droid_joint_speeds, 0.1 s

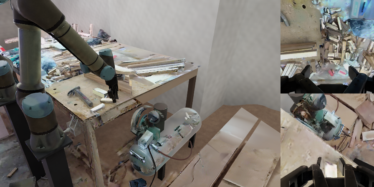R joints 85 -77 130 -148 -96 -130, 462 -243 23, 8 -11 -99, -82 -57 0, 43. L joints 72 -127 112 -104 -81 -15, 374 370 430, 49 1 -87, 1 100 2, 88. Camera -199 -1113 649, 63 61 -48, 70 -72 0

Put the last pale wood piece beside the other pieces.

[0.00, 0.00, 0.00, -0.01, 0.00, 0.00, 0.50, 0.00, 0.00, 0.00, 0.00, 0.00, 0.00, 0.00]
